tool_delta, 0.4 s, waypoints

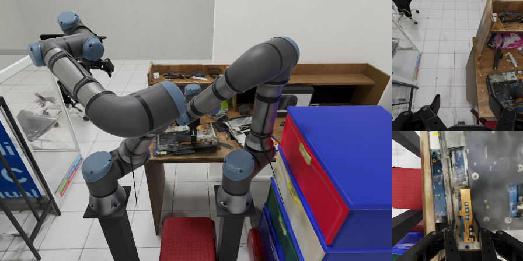R -18 802 1046, 0 100 0, -6 0 100, 37. L -440 438 1066, 2 88 48, 100 -3 0, 87. Camera 845, 0 57 82, 100 0 0

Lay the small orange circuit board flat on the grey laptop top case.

R500501416500500500550 L500500500500500500501
